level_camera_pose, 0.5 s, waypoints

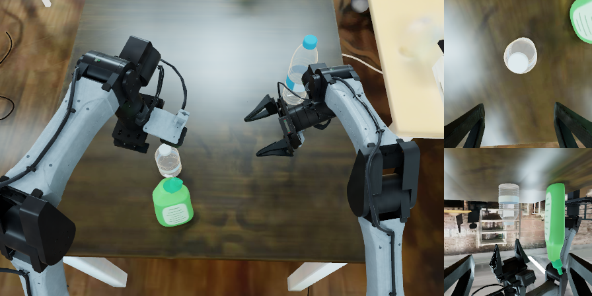R 83 751 416, -90 38 -22, 25 2 -97, 89. L -156 702 390, 7 99 11, -27 13 -96, 69. Camera 883, 1 89 45, 100 -1 0
R521688354410538478525502403089 L461676347507599511473513404069

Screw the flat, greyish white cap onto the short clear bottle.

R521688354410538477525502403090 L462673348510598515474517405070
